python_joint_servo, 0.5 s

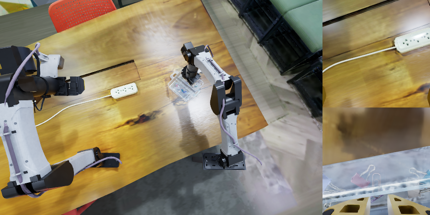R joints 20 140 119 -73 1 71, 432 -153 23, -5 -2 -100, -78 -63 5, 14. L joints 14 77 98 -85 7 12, 270 356 312, 47 -1 -88, 1 -100 1, 94. Camera 14 -1 855, 30 1 -95, 1 -100 0
right.servo_j([0.346, 2.442, 2.085, -1.270, 0.009, 1.247])
right.gripper.move(0.014)
left.servo_j([0.236, 1.337, 1.712, -1.479, 0.124, 0.203])
left.gripper.move(0.094)

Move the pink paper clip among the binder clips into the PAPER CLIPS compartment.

right.servo_j([0.347, 2.437, 2.039, -1.220, 0.016, 1.246])
right.gripper.move(0.015)
